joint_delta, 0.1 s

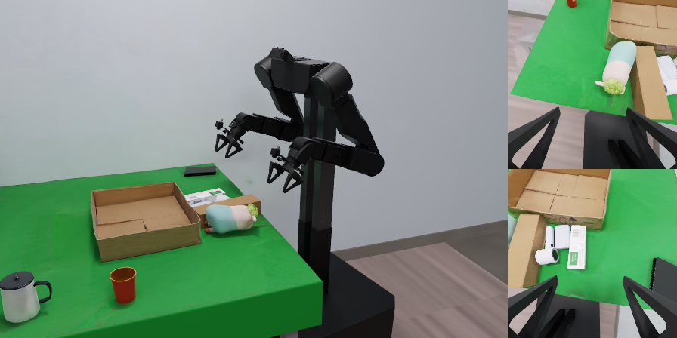R joints 28 5 -2 -138 -4 -3 69, 352 -222 187, 65 -1 -76, -1 -100 1, 99. L joints -28 -5 2 138 5 3 -70, 351 220 188, 65 0 -76, 0 -100 0, 99. Torso joints 35. Base. Camera 1219 1544 827, -47 -81 -34, -86 50 0

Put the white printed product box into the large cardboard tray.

B510499502
